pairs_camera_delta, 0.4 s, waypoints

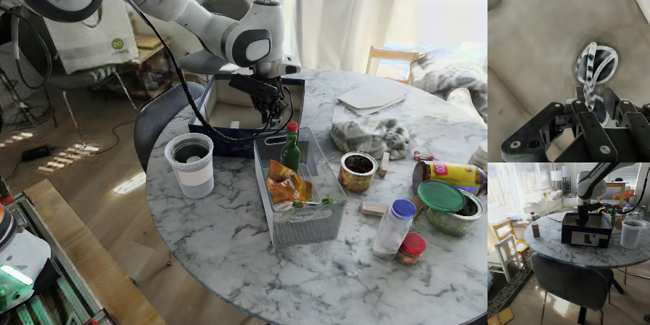R 79 -131 921, 7 73 68, -72 -44 54, 30. Camera 569, -6 -73 -68

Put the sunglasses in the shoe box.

position x=-6 y=-57 z=-54 rotation rx=-0.2 ry=-0.6 rz=+0.1 grip=-1
